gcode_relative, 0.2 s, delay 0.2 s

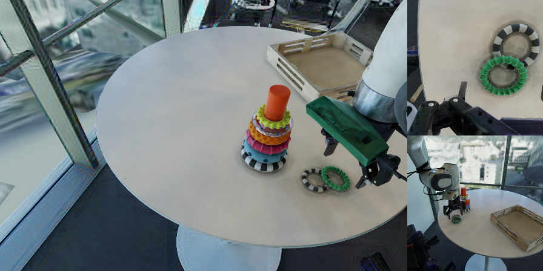R 443 80 40, -2 1 -100, 99 -11 -2, 88. Camera 285 501 500, 61 -34 -72, -49 -87 0

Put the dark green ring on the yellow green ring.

G91 G1 X-0.5 Y-0.4 Z-3.4 A0.1 B-0.1 C0.2 S88.2
